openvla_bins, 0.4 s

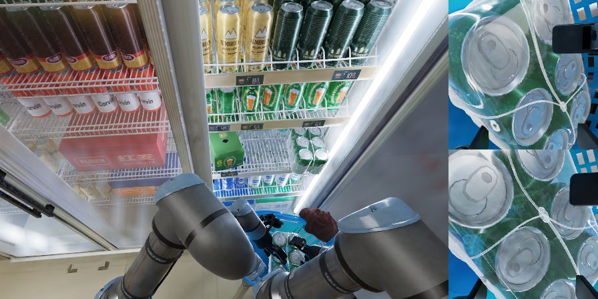R 309 428 996, -35 23 91, -66 -75 -6, 88. L 221 457 974, 53 79 32, 52 -1 -85, 88. Camera 890, 0 -60 -80

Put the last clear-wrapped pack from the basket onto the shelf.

121 119 118 124 126 130 254 122 117 118 123 123 120 255
